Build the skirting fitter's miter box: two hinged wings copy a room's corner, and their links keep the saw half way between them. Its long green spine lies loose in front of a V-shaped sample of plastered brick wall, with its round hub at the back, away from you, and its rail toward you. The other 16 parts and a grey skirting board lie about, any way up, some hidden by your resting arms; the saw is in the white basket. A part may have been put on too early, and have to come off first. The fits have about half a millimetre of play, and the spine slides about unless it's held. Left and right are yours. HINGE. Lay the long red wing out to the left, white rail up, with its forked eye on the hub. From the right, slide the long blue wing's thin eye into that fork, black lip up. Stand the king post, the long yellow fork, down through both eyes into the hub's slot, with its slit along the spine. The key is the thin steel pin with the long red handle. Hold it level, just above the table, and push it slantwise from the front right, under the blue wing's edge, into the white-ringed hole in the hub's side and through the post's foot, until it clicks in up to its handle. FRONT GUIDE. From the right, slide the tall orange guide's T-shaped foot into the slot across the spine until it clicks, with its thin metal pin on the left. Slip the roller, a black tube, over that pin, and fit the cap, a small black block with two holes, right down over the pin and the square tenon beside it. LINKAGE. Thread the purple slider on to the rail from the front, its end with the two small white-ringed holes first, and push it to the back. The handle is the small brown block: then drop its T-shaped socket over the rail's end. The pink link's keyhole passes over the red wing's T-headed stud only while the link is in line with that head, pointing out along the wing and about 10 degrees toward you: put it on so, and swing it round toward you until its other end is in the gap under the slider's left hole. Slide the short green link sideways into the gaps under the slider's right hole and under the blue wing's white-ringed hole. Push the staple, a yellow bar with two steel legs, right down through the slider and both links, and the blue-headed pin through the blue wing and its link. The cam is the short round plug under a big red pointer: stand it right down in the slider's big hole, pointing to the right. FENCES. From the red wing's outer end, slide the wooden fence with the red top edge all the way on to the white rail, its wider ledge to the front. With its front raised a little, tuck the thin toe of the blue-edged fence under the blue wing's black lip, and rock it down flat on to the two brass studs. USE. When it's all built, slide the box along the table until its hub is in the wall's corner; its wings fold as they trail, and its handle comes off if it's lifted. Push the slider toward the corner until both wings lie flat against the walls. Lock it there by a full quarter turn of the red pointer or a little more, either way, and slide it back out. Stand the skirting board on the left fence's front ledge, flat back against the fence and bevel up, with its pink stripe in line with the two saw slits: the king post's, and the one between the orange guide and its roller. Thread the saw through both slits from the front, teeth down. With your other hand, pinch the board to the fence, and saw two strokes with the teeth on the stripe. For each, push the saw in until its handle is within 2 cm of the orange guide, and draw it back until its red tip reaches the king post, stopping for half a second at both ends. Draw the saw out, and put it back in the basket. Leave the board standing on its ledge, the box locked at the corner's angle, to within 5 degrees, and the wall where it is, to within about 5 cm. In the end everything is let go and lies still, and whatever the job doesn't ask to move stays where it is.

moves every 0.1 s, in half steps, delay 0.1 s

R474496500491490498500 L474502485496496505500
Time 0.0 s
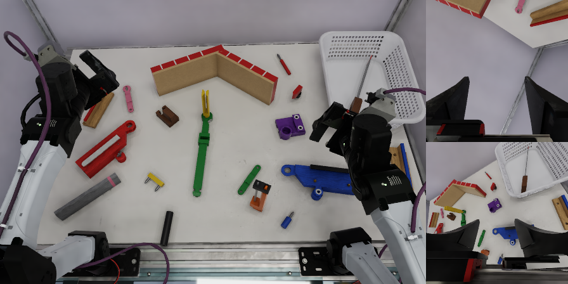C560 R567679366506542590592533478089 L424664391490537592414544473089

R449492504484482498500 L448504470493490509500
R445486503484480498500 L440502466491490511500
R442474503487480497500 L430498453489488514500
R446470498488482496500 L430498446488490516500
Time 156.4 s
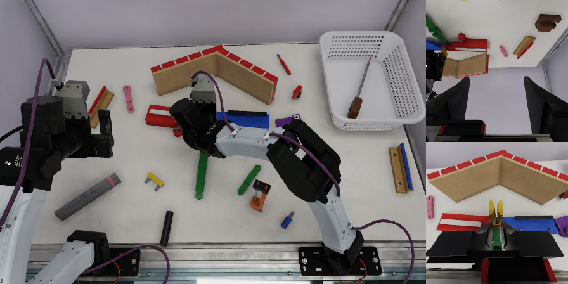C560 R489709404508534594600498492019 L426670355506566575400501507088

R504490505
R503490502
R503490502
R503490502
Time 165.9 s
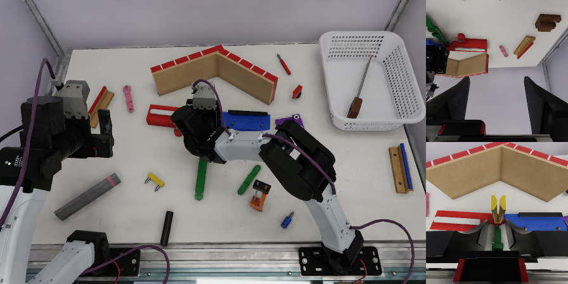C560 R489715404507534594600498493041 L426670355506566575400501507088

R506384466
R503350464504504505500
R498330460504506508500
R502320468503508510492
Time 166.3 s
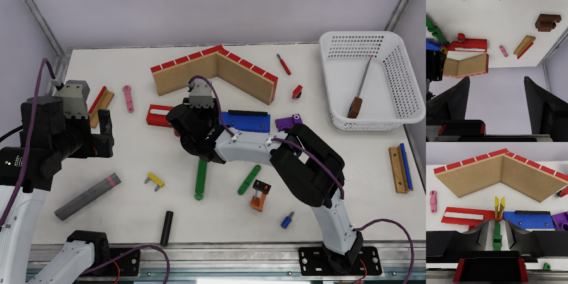C560 R488707399507535594600496494041 L426670355506566575400501507088

R512324471503508510492
R524368508503510512494
R531408542502512517500
R531440567504514521500
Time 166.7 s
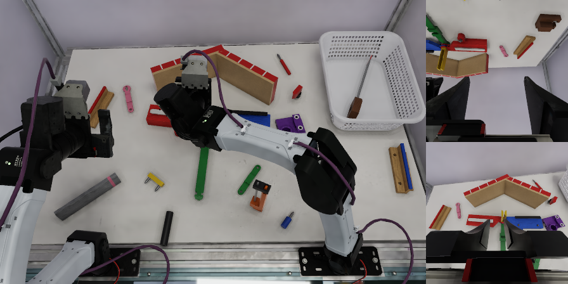C560 R483681397504531595600505494034 L426670355506566575400501507088

R529462560502512517500
R520482569503508520500
R508496575504502521500
R501492590508502526500
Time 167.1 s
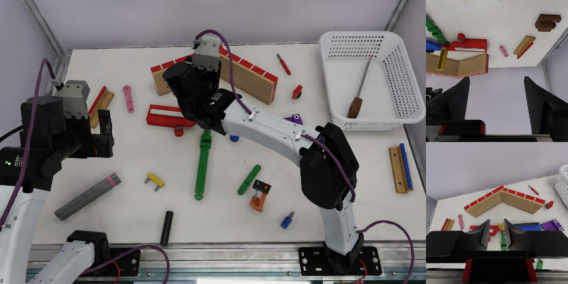C560 R489675406509529595598512487034 L426670355506566575400501507088

R500484576509500525500
R508474582510500526500
R509470583515498527500
R512470595518500529500
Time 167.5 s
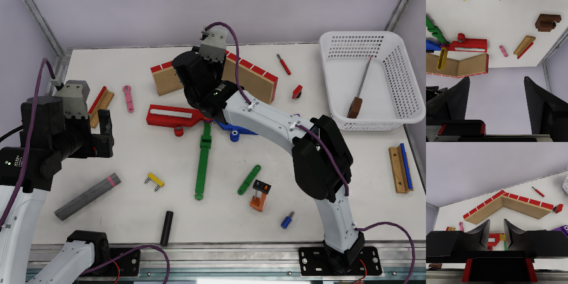C560 R490677416509528595597518485034 L426670355506566575400501507088

R508476577514500524500
R518478577514498518500
R521474577513494515500
R528470588515494517500
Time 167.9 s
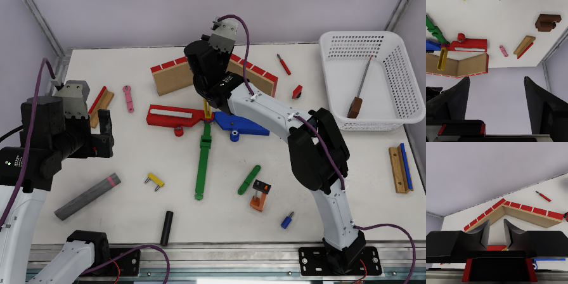C560 R494678427509524597595528484034 L426670355506566575400501507088

R523470571512494514500
R535478570511494509500
R539482568509490505500
R545482575509488502500
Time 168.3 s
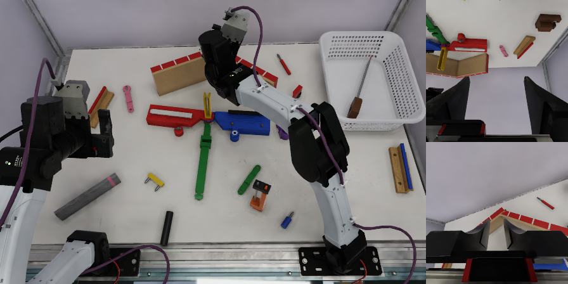C560 R500678438508521597593532485034 L426670355506566575400501507088

R534484561507488501500
R544488557502488497500
R548492552501484493500
R556494556499482489500
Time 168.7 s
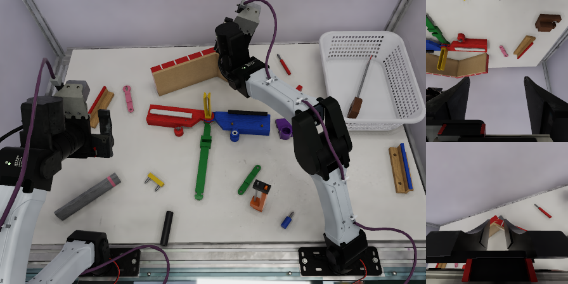C560 R508680446506521598594530487034 L426670355506566575400501507088

R541492545500484490500
R552504540495482486500
R555512530489478481500
R558514527486476479500
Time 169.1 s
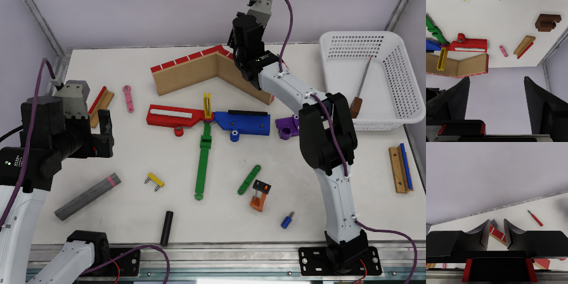C560 R517682452503523597597524491034 L426670355506566575400501507088

R566526516478472476500
R574532509475470473500
R554524502479474478500
R553526490476470479500
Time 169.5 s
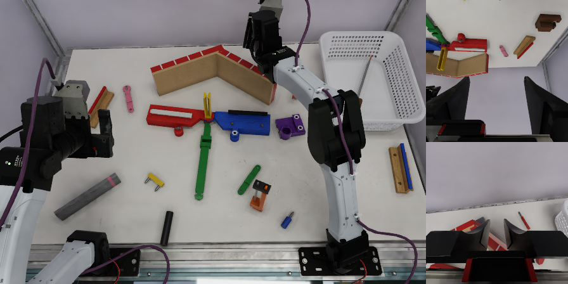C560 R528687455497533595599512498034 L426670355506566575400501507088

R553526480473468479500
R540516481478470483500
R550516475477470484500
R559514472475468486500
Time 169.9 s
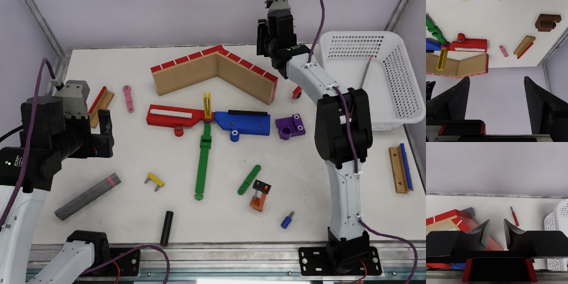C560 R535695453491545589600502509034 L426670355506566575400501507088

R552508472479470488500
R558512471477468490500
R558514471478466493500
R552516472479466494500
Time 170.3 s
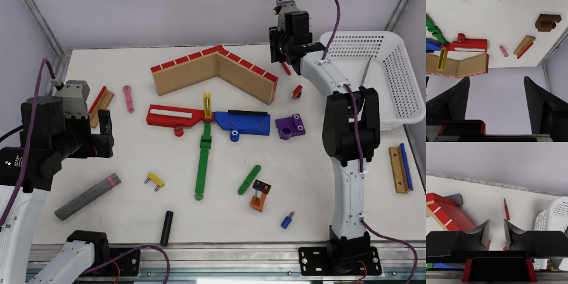C560 R545702450486557581598497520034 L426670355506566575400501507088

R545526491486472499500
R532534507490478500500
R519542517493482502500
R512544517494484505500
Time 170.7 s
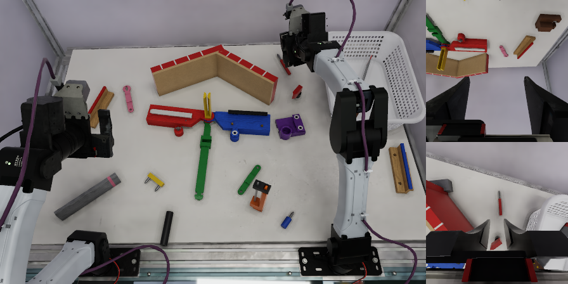C560 R553707449480564575595495530034 L426670355506566575400501507088

R508534516495488506500
R510516520499492507500
R508500522504494505500
R507496521505494506500
